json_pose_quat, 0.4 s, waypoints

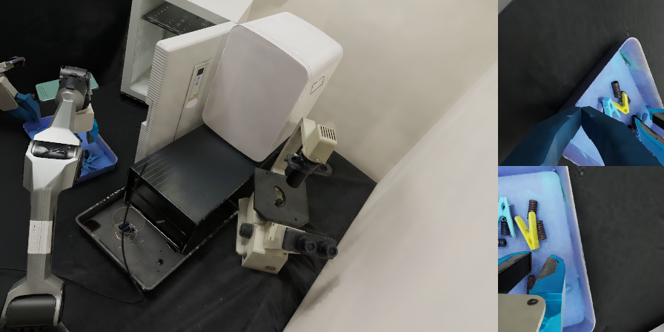R 390 127 41, 21 22 -95, 93 -35 12, 22. L 329 276 47, 46 -37 -81, 53 -61 59, 0. Camera -109 -565 900, 71 23 -67, 57 -75 35
{"right": {"position": [0.390, 0.127, 0.041], "rotation": [0.029, -0.808, -0.569, -0.149], "gripper": 0.022}, "left": {"position": [0.329, 0.276, 0.047], "rotation": [0.271, 0.885, 0.346, 0.154], "gripper": 0.000}}

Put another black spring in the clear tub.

{"right": {"position": [0.392, 0.123, 0.008], "rotation": [0.026, -0.812, -0.563, -0.150], "gripper": 0.021}, "left": {"position": [0.327, 0.278, 0.044], "rotation": [0.262, 0.887, 0.347, 0.154]}}
